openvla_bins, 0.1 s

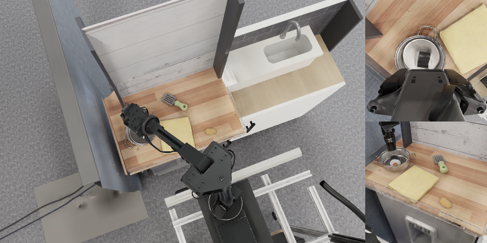R -125 20 908, 0 26 96, 92 38 -10, 55. Camera 975, 0 -25 -97

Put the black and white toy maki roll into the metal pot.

128 128 127 128 128 128 255
